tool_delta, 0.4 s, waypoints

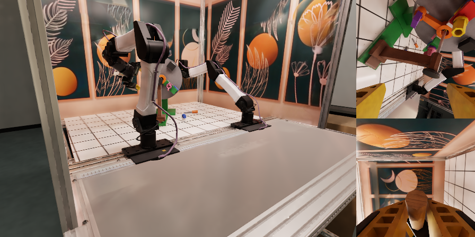R -134 57 1446, -97 -1 -25, -1 100 0, 21. L -188 72 1018, 49 49 72, 29 -87 39, 78. Camera 328, 0 26 96, 100 0 0

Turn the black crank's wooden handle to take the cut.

R504537508496500506496 L500500500500500500501
